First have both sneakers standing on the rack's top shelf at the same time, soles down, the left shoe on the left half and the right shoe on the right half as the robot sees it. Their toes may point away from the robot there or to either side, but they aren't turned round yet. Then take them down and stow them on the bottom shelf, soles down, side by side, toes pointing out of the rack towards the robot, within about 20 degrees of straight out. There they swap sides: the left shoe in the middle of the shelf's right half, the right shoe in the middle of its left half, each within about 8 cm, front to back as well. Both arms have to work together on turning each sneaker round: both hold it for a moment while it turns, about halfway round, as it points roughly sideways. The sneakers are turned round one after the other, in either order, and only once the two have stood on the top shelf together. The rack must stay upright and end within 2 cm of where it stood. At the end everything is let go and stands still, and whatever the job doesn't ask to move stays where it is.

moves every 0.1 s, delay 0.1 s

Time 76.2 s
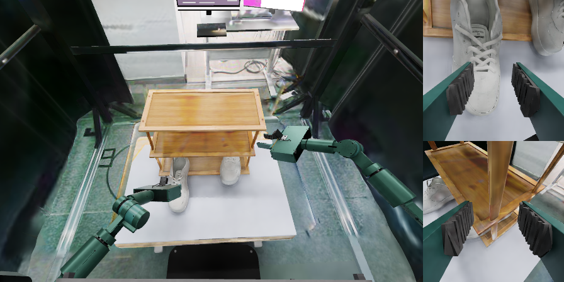C554 R548673373434556550560499580048e636630275 L458709333532581549595470488043e407639233 E500554

R491506507500500501460 L494519450483496514505
R496502503500500500460 L495527453484496513500
R498500500500500500461 L497540471489498508500e497502511
R500500500500500500472 L499550488495499503500e485506521
R500501500500500500481 L496544498
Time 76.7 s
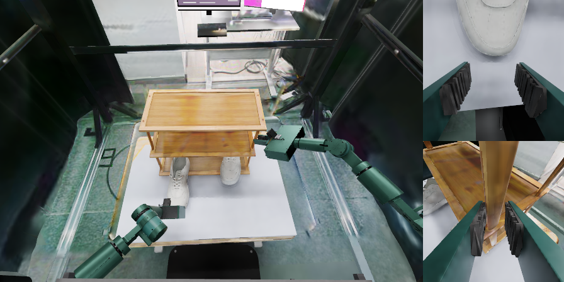C554 R549674378434556551561499580021e634630280 L458726313511596526599488501049e414637236 E500554

R500500500500500500481 L499533501
R500500500500500500481 L501516502
L500504501e493502506
Le492502504
hold
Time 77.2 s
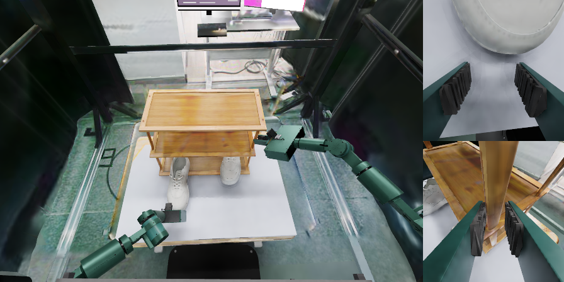C554 R549674378434556551561499580021e634630280 L458734313511596526599488501049e411638241 E500554

hold
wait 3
L503499510
L506499521500501499500
L504493527
L500488528e492501528
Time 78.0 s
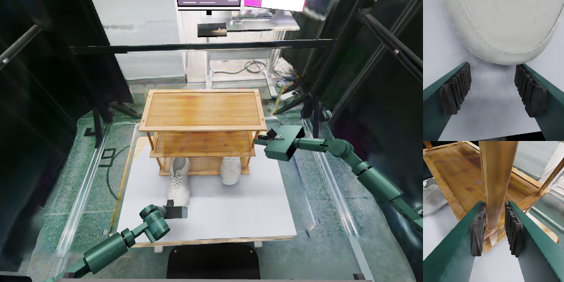C554 R549674378434556551561499579021e634630280 L459733319512596525599488500049e411638247 E500554

L498486529e489501530
L496487529
L497486528
L498486528
L497490531
